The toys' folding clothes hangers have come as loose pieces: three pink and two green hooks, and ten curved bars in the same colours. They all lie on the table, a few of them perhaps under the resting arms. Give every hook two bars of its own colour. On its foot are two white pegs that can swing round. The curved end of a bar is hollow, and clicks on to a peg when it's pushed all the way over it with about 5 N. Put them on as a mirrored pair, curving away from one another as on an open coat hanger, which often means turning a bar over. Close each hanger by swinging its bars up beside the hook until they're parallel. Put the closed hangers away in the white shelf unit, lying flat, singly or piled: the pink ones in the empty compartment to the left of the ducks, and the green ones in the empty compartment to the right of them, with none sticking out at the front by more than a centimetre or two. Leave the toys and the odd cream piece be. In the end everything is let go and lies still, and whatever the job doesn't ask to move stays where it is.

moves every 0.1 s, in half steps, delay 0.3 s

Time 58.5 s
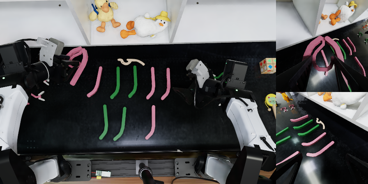C576 R539699308434561544560509579092 L447686322561559553578467447046

R589548511491496456500 L444514564494446532490
R588548508487492458500 L448514571494444532490
R588548508486490460500 L452522574494442532490
R588548508484486458500 L458530578492450526490
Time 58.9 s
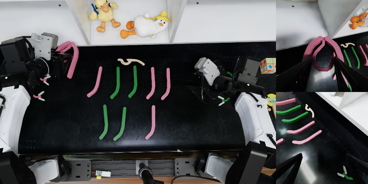C576 R554701311451574546561491578092 L438688329535568564594479472046

R586548504483484460500 L464532584493458522490
R579548504479480462500 L468532585496470517490
R574546501478476464500 L478530581497478512490
R563544498475470465500 L482528567496486509490
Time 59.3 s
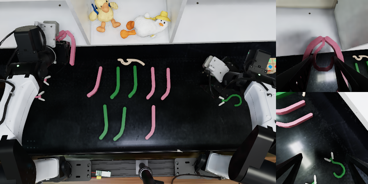C576 R565705313464584541556484581092 L435689339514572568599490490046

R555542496475468465500 L487526561497490508490
R548540496476464467500 L489524550497492508490
R539538495474462471500 L490524544498492506490
R533538493473460472500 L492524538497494505490
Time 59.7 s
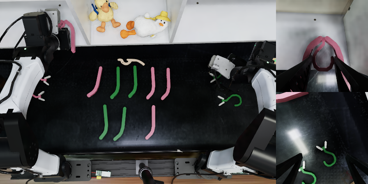C576 R577708315477593529541482589092 L432692352505573568600494499046

R529536493473458472500 L491524535497494505490
R520536492473456475500 L492524531496494507490
R516534494472456477500 L492526526496494507490
R516534494474462481500 L492530523496494507490
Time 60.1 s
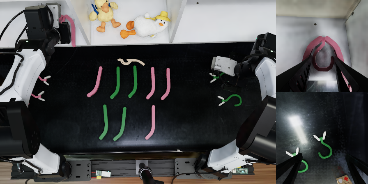C576 R584710316487598517523486596092 L432693358504572569600495500046

R516534494478468483500 L491532521494494506490
R514536493482480488500 L491534521494494506490
R513538492486490493500 L493532522497494505490
R505536492486494496500 L492528516497494505490
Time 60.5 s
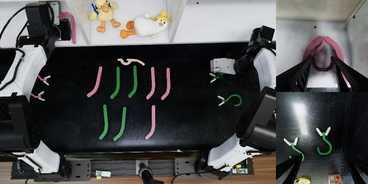C576 R586711316496600506502494600092 L432694361504572569600495500046

R501532491487498498500 L493526514497494505490
R501530491488498500500 L492522512497494505490
R498528492490498501500 L492522512497494505490
R498528489490498501500 L492522512497494505490
